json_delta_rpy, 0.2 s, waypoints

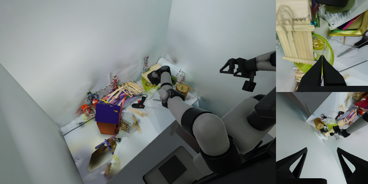R 200 -244 438, 57 2 -82, 46 82 34, 89. L 572 -112 100, 21 -11 -97, -98 -4 -21, 1. Camera 23 432 955, 50 -37 -78, -58 -82 1

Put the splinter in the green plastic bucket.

{"left": {"position": {"x": 0.3, "y": -5.0, "z": -5.2}, "rotation": {"roll": -0.4, "pitch": -0.2, "yaw": -0.2}, "grip": 0.00}}
